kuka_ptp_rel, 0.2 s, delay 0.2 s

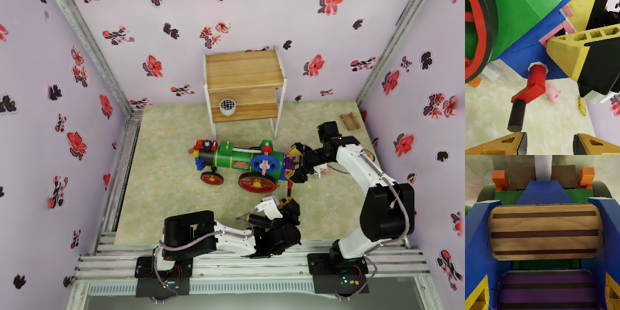R joints 6 93 69 -50 -44 113, 322 -155 148, 13 71 -69, -98 18 1, 86. L joints -86 112 57 33 -59 -70, 189 -136 134, 90 -39 -20, -10 -64 76, 30. Camera -129 44 961, 53 1 -85, -1 -100 -2

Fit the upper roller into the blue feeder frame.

R: PTP_REL {A1 -0.47, A2 -0.28, A3 -0.33, A4 -1.44, A5 -0.24, A6 -1.05}
R: GRIP(93.0)
L: GRIP(30.3)
